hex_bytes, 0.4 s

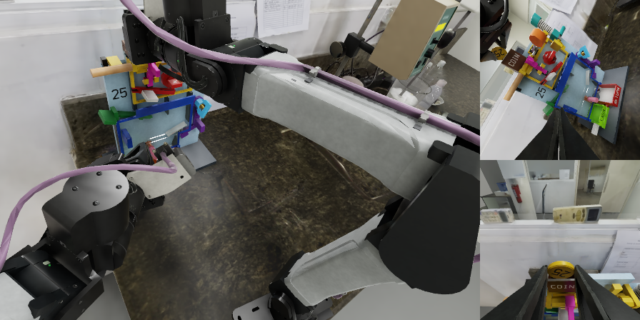R -123 219 461, -58 23 78, 80 1 59, 31. L -95 354 308, 2 11 99, 57 82 -10, 0. Camera 597, 15 74 66, 98 -20 0

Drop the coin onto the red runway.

7F8802803800800800FFF800800800800800800FFF
